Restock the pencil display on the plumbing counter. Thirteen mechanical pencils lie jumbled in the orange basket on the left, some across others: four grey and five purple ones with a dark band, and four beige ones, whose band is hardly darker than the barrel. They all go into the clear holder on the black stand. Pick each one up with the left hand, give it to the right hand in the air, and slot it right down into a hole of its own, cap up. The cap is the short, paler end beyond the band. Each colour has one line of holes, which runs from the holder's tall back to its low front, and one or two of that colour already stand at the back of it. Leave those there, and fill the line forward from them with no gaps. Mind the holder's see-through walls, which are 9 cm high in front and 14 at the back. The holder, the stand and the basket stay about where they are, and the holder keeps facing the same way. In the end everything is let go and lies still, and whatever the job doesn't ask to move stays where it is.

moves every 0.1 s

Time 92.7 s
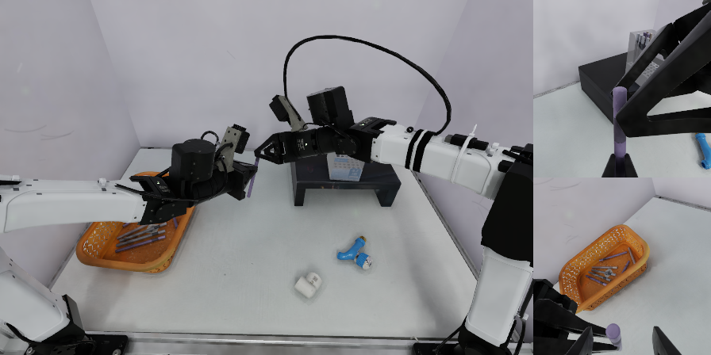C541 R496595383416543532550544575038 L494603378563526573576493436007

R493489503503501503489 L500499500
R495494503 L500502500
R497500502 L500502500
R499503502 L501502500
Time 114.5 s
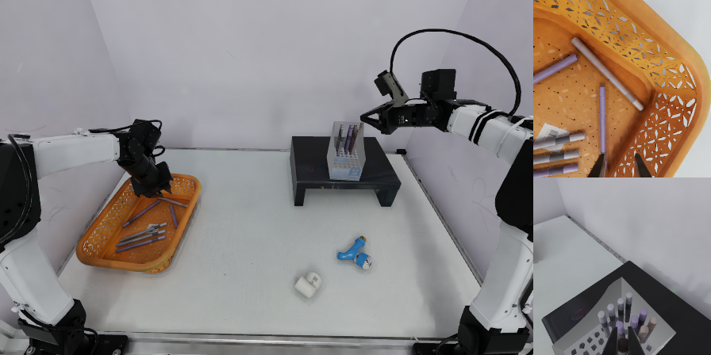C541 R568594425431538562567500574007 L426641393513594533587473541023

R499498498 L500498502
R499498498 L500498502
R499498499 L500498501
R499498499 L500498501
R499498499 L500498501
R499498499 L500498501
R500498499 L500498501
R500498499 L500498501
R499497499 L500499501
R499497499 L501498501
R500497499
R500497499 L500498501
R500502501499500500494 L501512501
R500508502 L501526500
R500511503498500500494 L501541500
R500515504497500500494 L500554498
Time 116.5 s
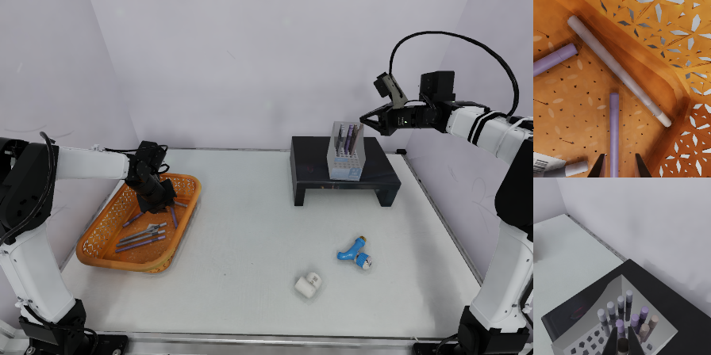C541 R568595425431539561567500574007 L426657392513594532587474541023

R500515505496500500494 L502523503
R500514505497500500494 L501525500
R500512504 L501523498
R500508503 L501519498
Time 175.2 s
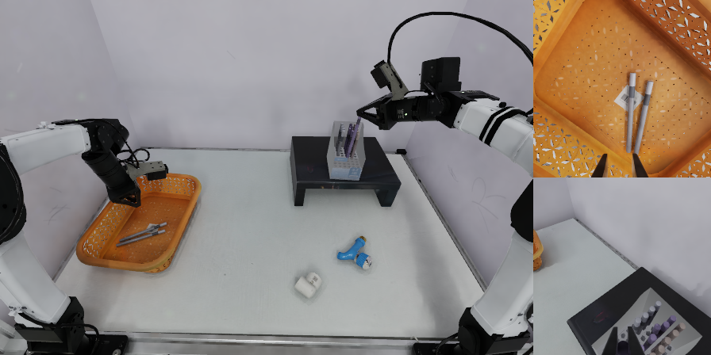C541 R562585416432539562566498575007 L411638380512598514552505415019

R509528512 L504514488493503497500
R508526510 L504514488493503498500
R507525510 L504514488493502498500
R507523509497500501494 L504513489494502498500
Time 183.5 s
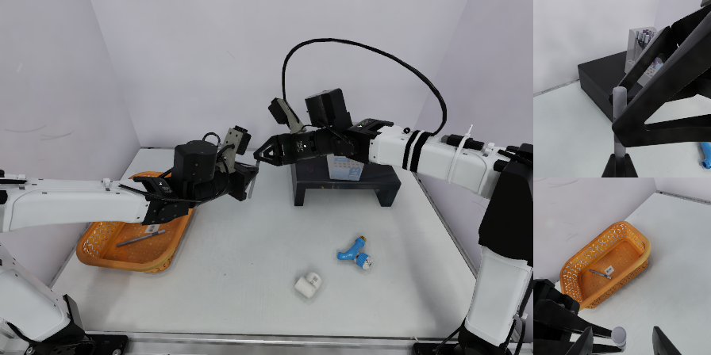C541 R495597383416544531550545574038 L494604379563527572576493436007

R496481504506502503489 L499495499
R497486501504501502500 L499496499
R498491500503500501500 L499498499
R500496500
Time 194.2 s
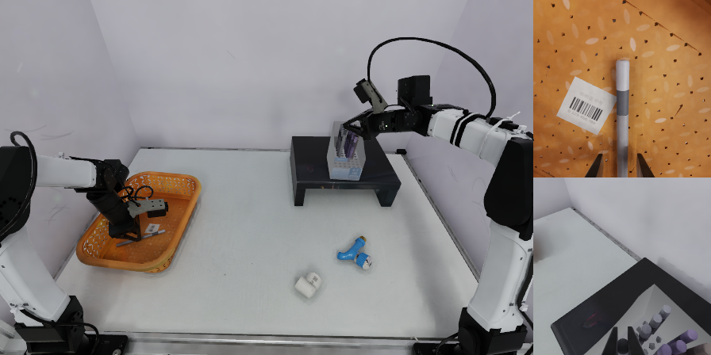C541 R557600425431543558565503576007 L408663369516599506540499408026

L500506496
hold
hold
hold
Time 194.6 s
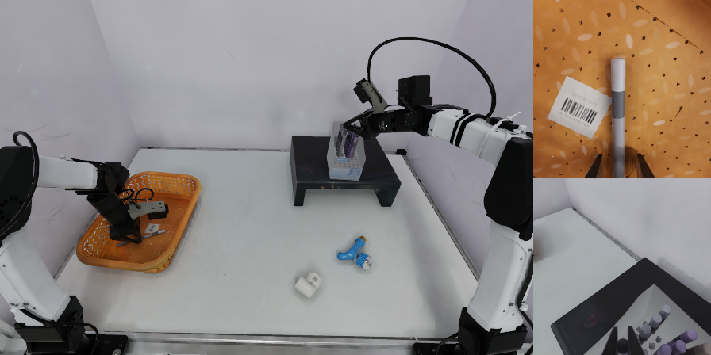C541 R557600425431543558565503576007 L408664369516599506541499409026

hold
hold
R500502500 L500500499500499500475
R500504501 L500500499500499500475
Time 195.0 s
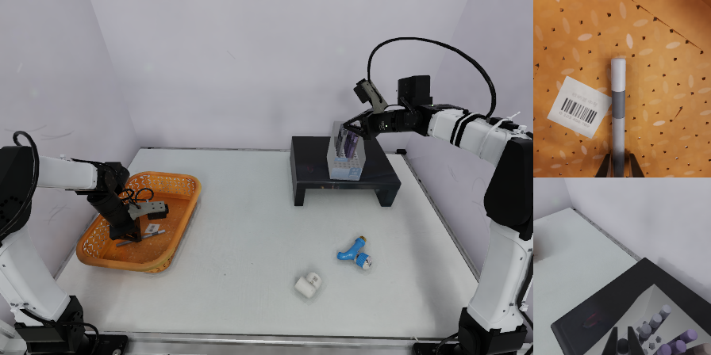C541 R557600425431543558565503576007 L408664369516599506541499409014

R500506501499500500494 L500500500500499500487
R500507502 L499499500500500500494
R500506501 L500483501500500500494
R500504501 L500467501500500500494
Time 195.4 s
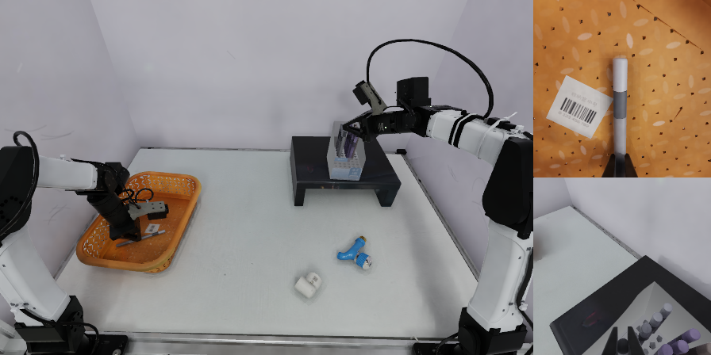C541 R557601425431544558565503576007 L408664368516599505541498409007

L502438505501500499494
L504411511503500497494
R500501500500500500516 L504395510507500492494
R500501500500500500516 L505394500506500486494
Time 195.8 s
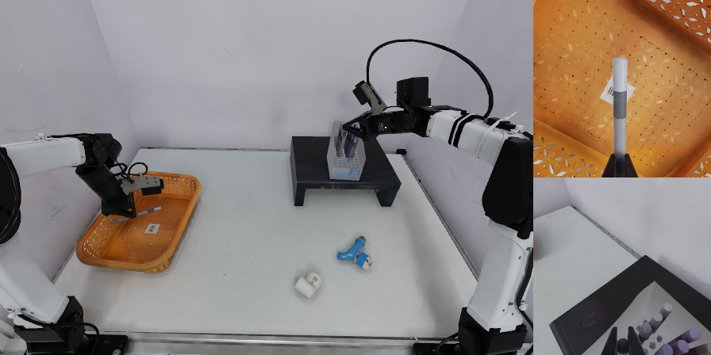C541 R557601425431544558565503576015 L408641375517598513541505409007

R500487500500500500514 L513405494506500483494
R500473500 L519413496506500482494
R493463492498500501526 L540431513511498487494
R486460482496499502526 L555443528516495491494
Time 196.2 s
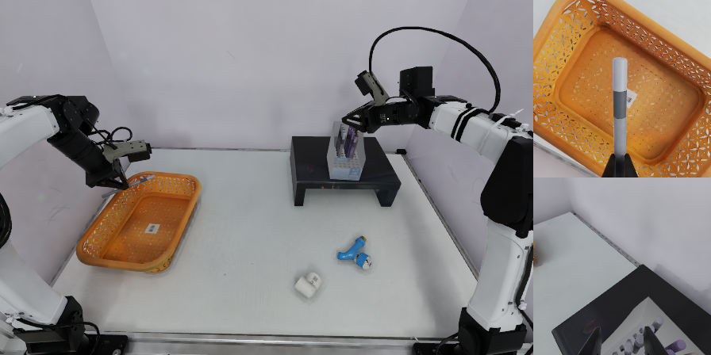C541 R557594426431542559565502576039 L412619378527594521545508411007

R472476465491498504517 L573458536520491492494
R462485451488497506500 L583462544526488490494
R447487435488495508500 L584464545530483486494
R441487426488495509500 L584465542532480481494
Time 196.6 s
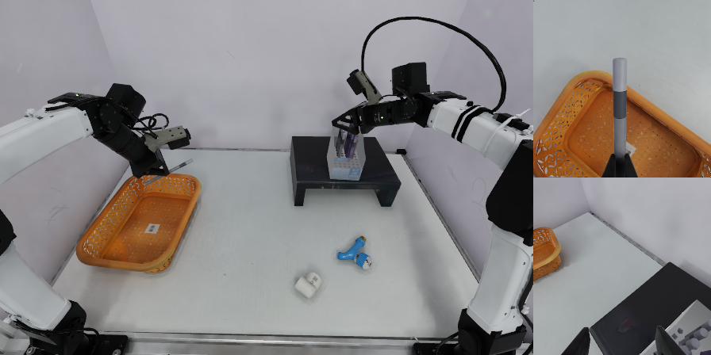C541 R548592417427544552562512577047 L435614385531589534547517413007

R441487425488496509500 L587469529530479473494
R442488429489498510500 L589468522529480467494
R444491434489499510500 L589467509527481459494
R446493437489500510500 L589463499525482452494
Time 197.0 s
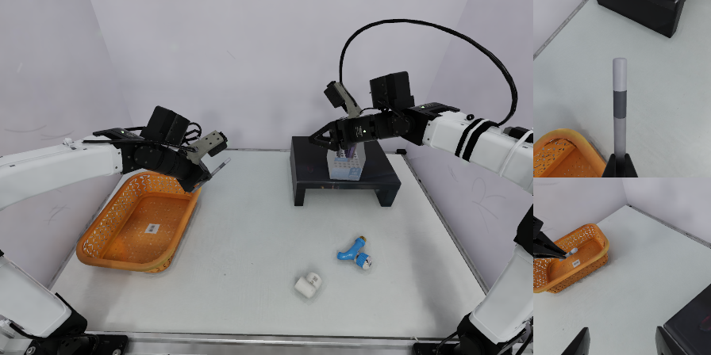C541 R527592391419545537553530579047 L466618384544572555562520424007

R448492447491501510500 L581460491522484449494
R450492455492502509500 L575454488520486448494
R453492475495504508500 L557449494518488453494
R454494491496505506500 L543447499516489459494
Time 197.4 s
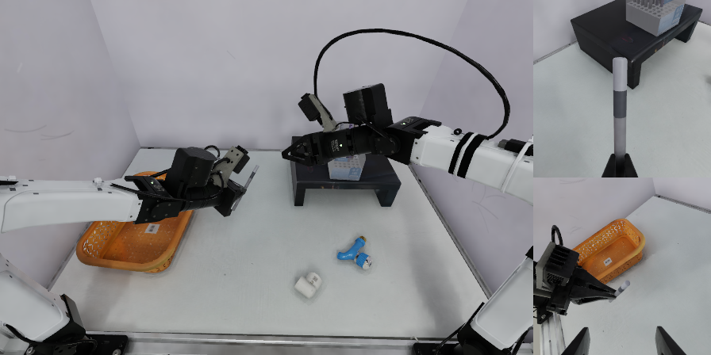C541 R510591376415543530548541578047 L488618374560547564572503431007

R458497509499505505500 L524453507513491470494
R457501523500505503500 L512462511510492479494
R463501525501505502500 L504471511508495486494
R469497521502504502500 L502476509506496490494
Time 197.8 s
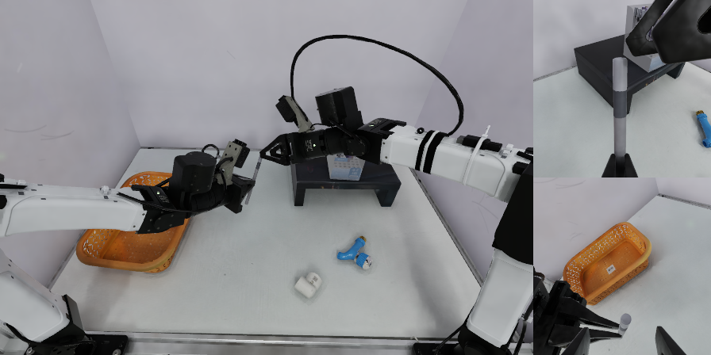C541 R498595381415543530549545575047 L492612375563533570575494434007

R480491511503503502500 L502481507505497493494
R489487505504503502500 L502483506505498494494
R494488501504503502500 L502485505505498495494
R495490500503503502500 L502488504504499496494
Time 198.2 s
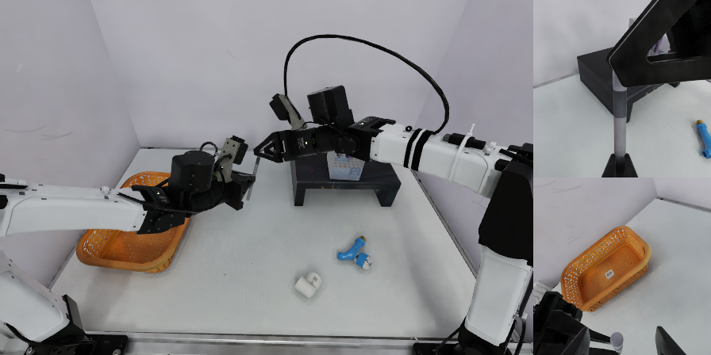C541 R496595384415543531549545575047 L492609376563528572576493436007

R495490499503502502485 L501492503502500498494
R495490499503502502485 L501496501
R496490499503501502489
R498491500503501501500
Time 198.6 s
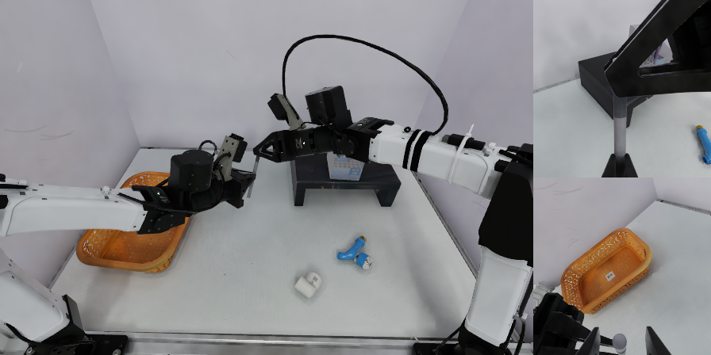C541 R494594383415542532550544575033 L493608377563526573576493436007

R500493501
R501493501
R500495500
R500496499
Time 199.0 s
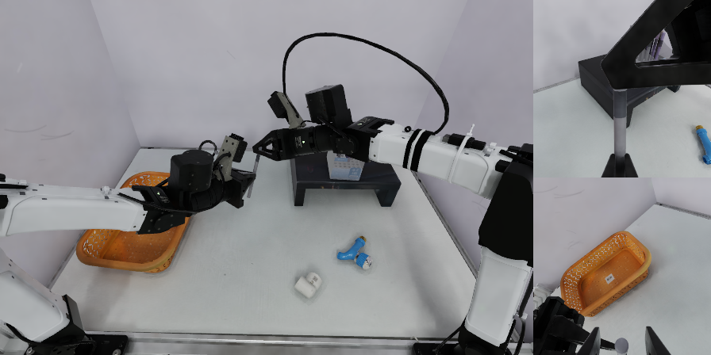C541 R494593384415541533550544575032 L493608377563526573576493436007

R500497499
R501498498
R501499498
hold
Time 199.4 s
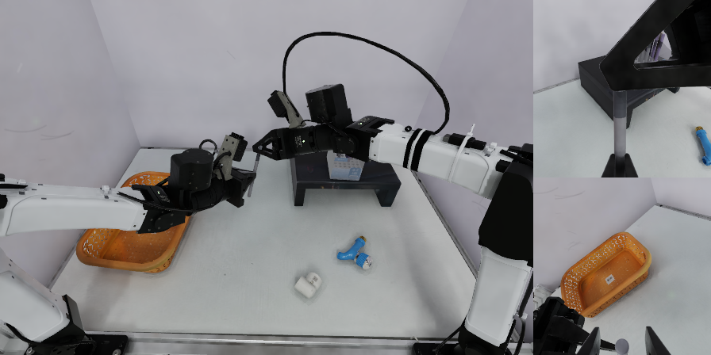C541 R494593384415541533550543575032 L493607377564526573576492436007

hold
hold
hold
hold
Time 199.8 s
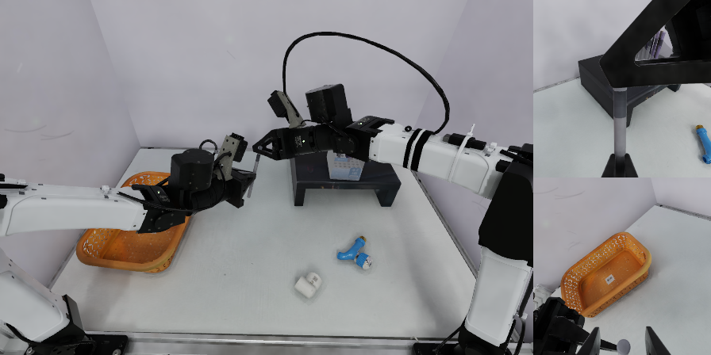C541 R494593384415541533550543575032 L493608377563527573576493436007

hold
hold
R501500499500500500468
R501500499500500500468
R500501499500500500483
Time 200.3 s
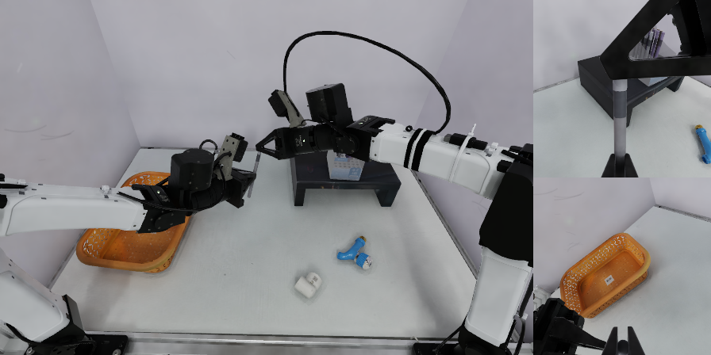C541 R494592384415540534550543575007 L493607377564527572576493436007

R500501499500499500494
R500501499500499500494
R500501499500499500494
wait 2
L499500500501499500520
L499500501501499500520
L499500501500499500518
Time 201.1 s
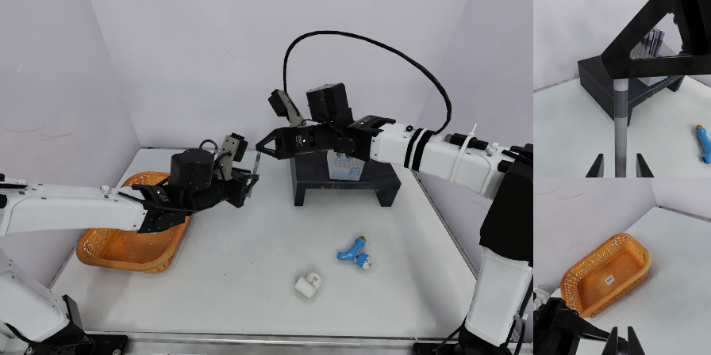C541 R494592384415540534550543575007 L493607377564527572576493436025

R500502500
R500503500
R500503501
R500503501 L491494490
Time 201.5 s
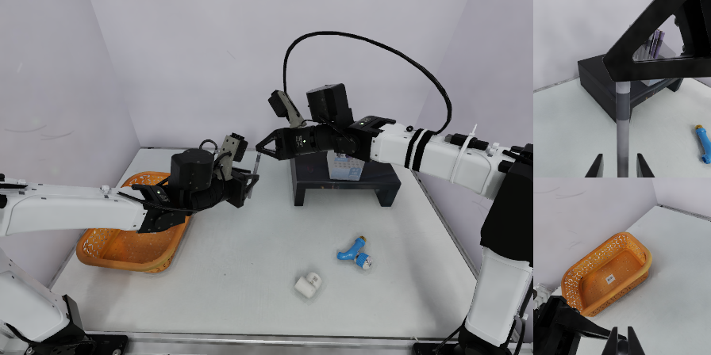C541 R494592383415540533550543575007 L493607377564527572576493436026

L482488481
R515495505503502498494 L462480467
R529489509506503496494 L444475455
R555478514511506493494 L437480454
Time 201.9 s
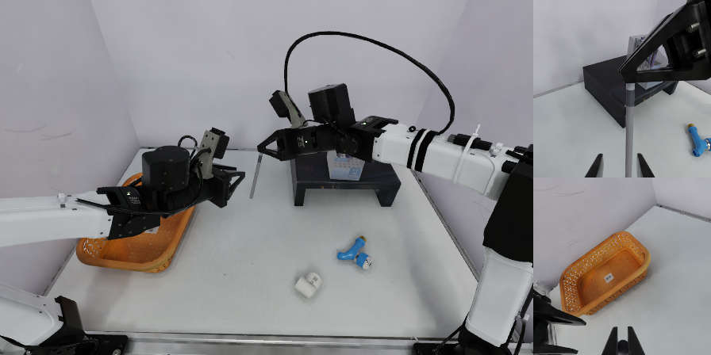C541 R497591383415541534550540577007 L482597368565522573576492435026

R576469519515508491494 L438489459498500503500
R591467522517509488494 L452506472496500506500
R593469522518508486494 L465522480493501508500
R587478520516507485494 L484530487493502509500
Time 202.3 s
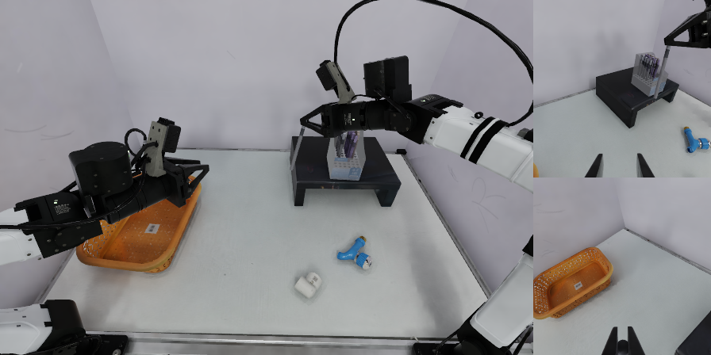C541 R524576391422537551560521577007 L467588361563517576578490438026

R582486520514506484494 L494532491493503509500
R573492528511504486494 L499528493494503508500
R566492536509503487494 L500523494496503506500
R550496547506500491494 L500520495497502505500
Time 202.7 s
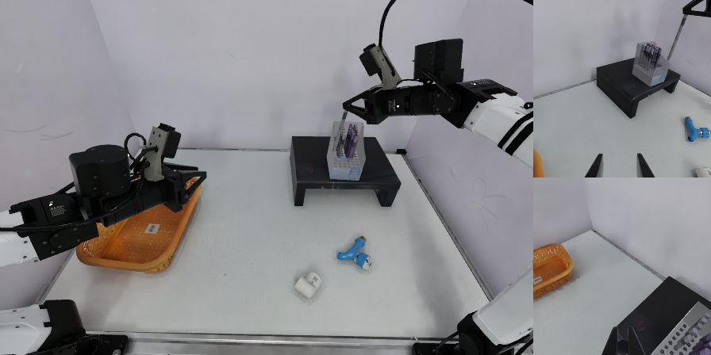C541 R548569400431536563568502573007 L466592360563522574577491437026

R534506557503498494494 L500518496497502505500
R517536553497497496494 L500515496498502504500
R509558544493497497494 L501508497499502502500
R504561528494498498494 L501504498
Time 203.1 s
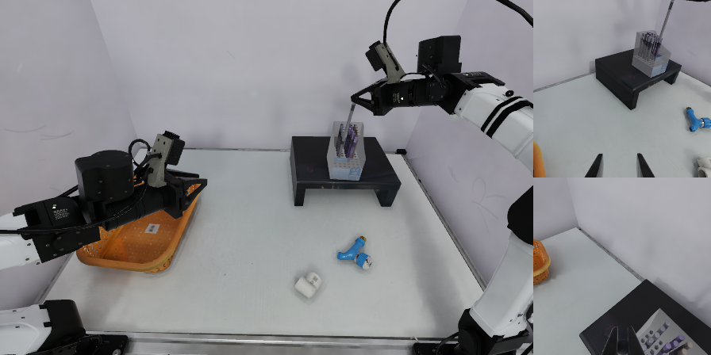C541 R555576414432538563567498574007 L466596359563526573577493436026

R503552520497498500494
R505541516 L500497500
R507533515 L500497500
R508527515 L500497500
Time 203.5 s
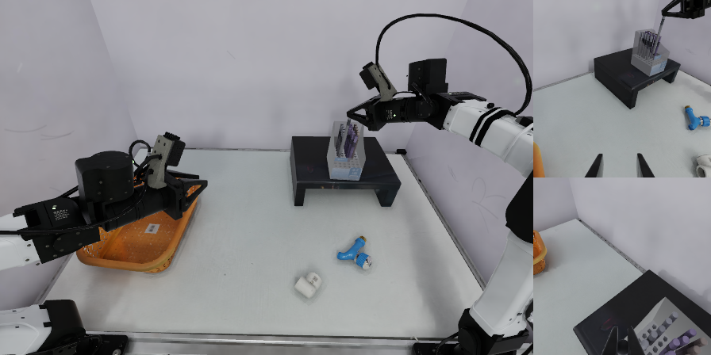C541 R555586416431539561566499575007 L466596358564526572576493436026

R508524513 L500498500
R507522511
R506521510
R505520509
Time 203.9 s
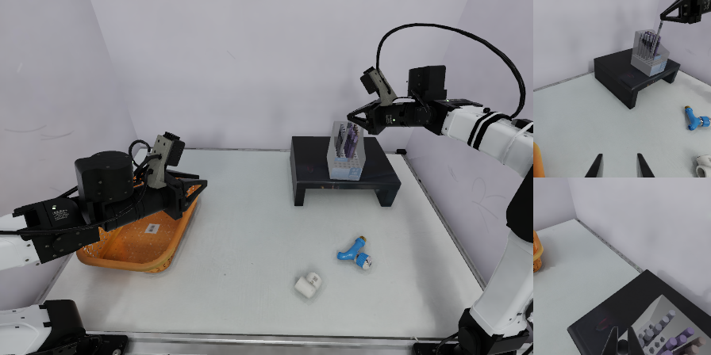C541 R556589417431538562566498575007 L466596358564526572576493436026

R505517509
R504516508497501500494
R505516508497501500494
R505517508496501500494
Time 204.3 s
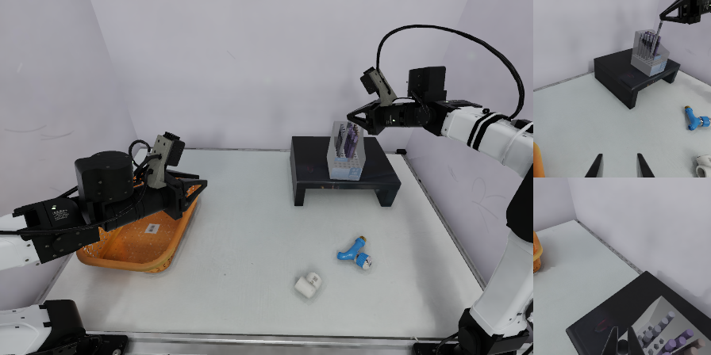C541 R556589417431537562566497575007 L466596358564526572576493436026

R505517508496501500494
R504516507496501499494
R502513505497501499494
R500506502
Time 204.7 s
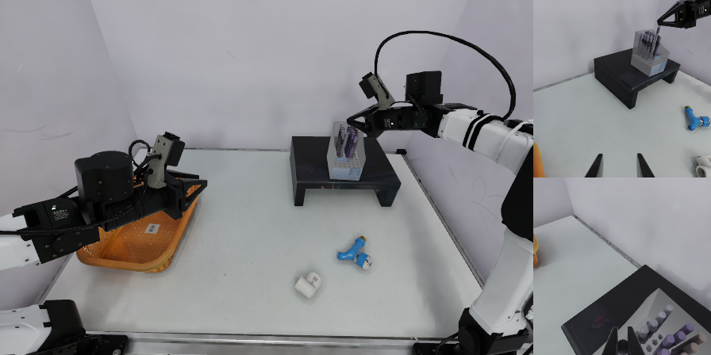C541 R557593419431539561566499575007 L466596358564526572576493436026

hold
hold
hold
R500498499
hold
hold
R500498499
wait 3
R500504501499500500494
R500509503498500500494
R499512504
R499516505497500500494
R499518505496500500494
R499521506496500500494
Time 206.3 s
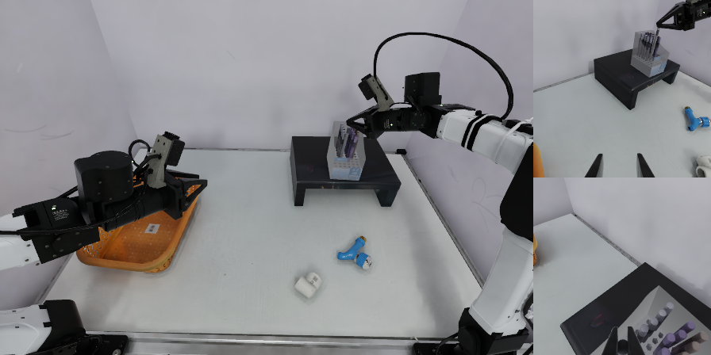C541 R557595420432540561567500575007 L466596358564526573576493436026

R499518505496500500494
R499515504497500500494
R499512503
R499511503
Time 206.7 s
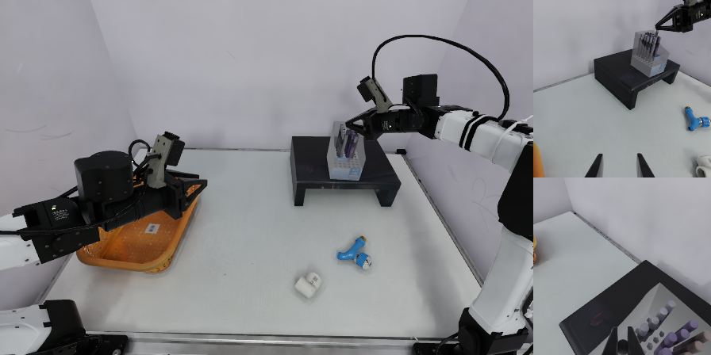C541 R557596420432541561567501575007 L466596358564526573576493436026

R499511503
R500511503
R500510503
R500510503
R499508502
R500502500
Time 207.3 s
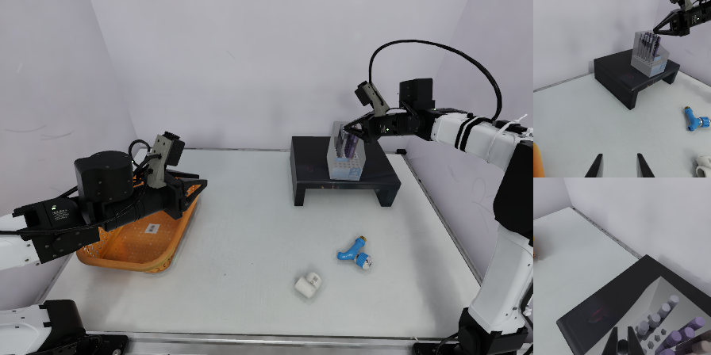C541 R557600421432543559567502575007 L466596358564526573576493436026

R500496499
R500494499
R499495499
R500495499
R500495499
R500494499
R499494499
R500495499
R500495499
R500500500500500500494
R500505501
R500505500
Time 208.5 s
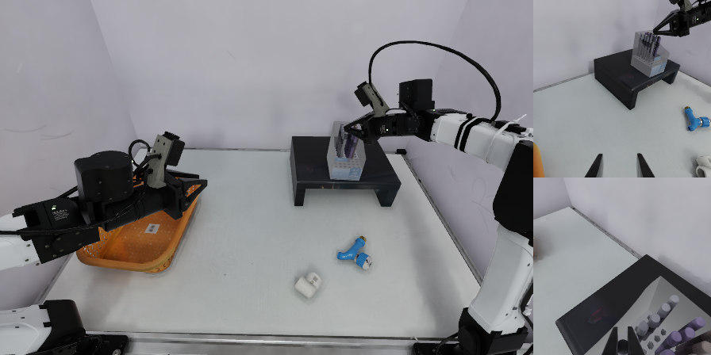C541 R557601421432543560567502575007 L466596358564526573576493436026

R500505500
R499503500
hold
R500501501499500500516
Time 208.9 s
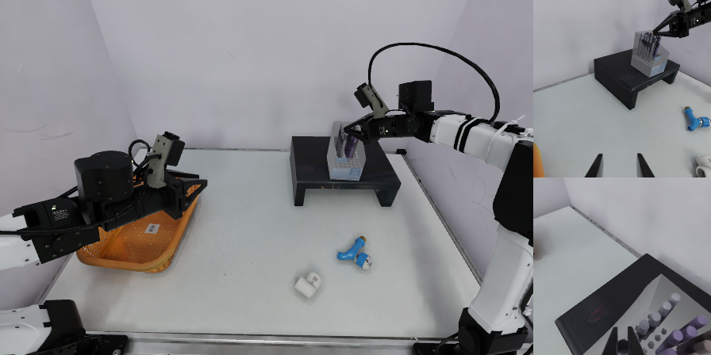C541 R557601421432543560567502575008 L466596358564526573576493436026

R500501501499500500516
R500501501499500500514
hold
hold
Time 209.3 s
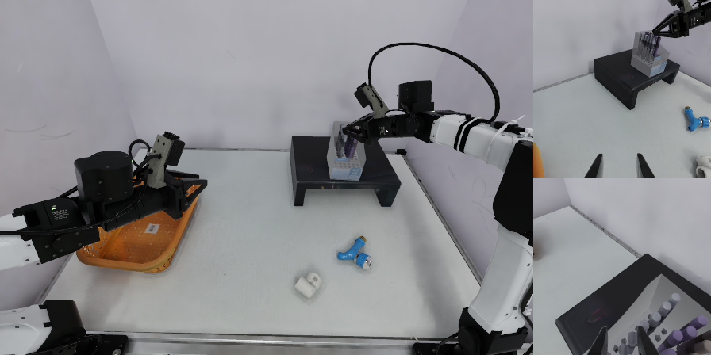C541 R557601421432543560567502575022 L466596358564526573576493436026

hold
R500488500
R500475501
R506462495
R512457489
